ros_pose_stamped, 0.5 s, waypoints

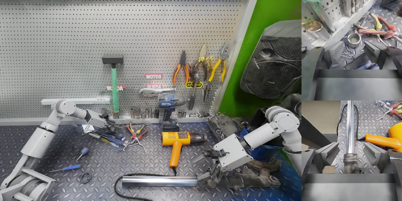R 428 -197 111, 1 62 -78, 100 0 1, 60. L 754 214 50, 41 -54 -73, -80 -60 0, 51. Base. Camera 103 -1 681, 83 0 -56, 0 -100 0
right_pose: {position: {x: 0.4285, y: -0.1969, z: 0.1115}, orientation: {x: -0.668, y: -0.667, z: -0.238, w: 0.230}}
right_gripper: {position: 0.0595}
left_pose: {position: {x: 0.7542, y: 0.2142, z: 0.0503}, orientation: {x: 0.832, y: -0.418, z: 0.327, w: 0.162}}
left_gripper: {position: 0.0512}
base: {forward: 0.0000, left: 0.0000, turn_left: 0.000}

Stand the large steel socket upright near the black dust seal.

right_pose: {position: {x: 0.4285, y: -0.1969, z: 0.1113}, orientation: {x: -0.668, y: -0.667, z: -0.237, w: 0.230}}
right_gripper: {position: 0.0600}
left_pose: {position: {x: 0.7574, y: 0.2042, z: 0.0420}, orientation: {x: 0.781, y: -0.448, z: 0.380, w: 0.214}}
left_gripper: {position: 0.0532}
